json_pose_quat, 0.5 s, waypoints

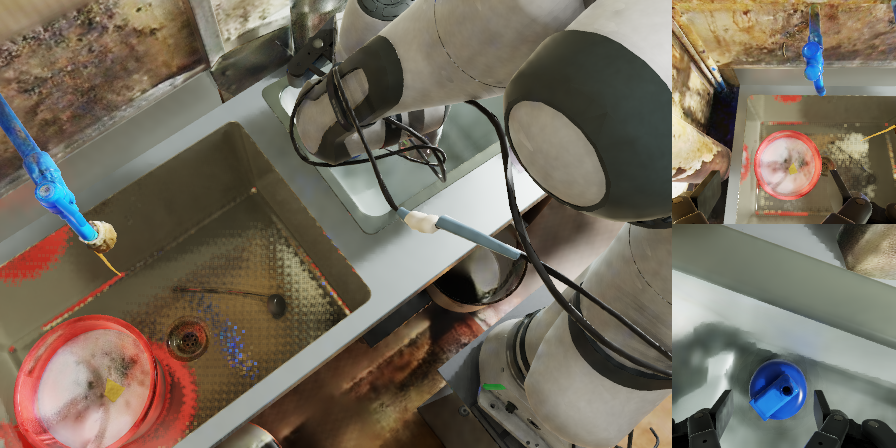R 462 -285 62, 14 3 -99, 26 -97 0, 71. L 353 323 397, 50 1 -87, 1 -100 0, 89. Camera 83 25 947, 27 -21 -94, -60 -80 0
{"right": {"position": [0.462, -0.285, 0.062], "rotation": [0.007, -0.989, -0.131, -0.070], "gripper": 0.071}, "left": {"position": [0.353, 0.323, 0.397], "rotation": [0.003, -0.966, -0.004, -0.260], "gripper": 0.089}}

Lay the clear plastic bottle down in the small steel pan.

{"right": {"position": [0.451, -0.283, 0.182], "rotation": [-0.014, -0.995, -0.016, -0.095], "gripper": 0.081}}
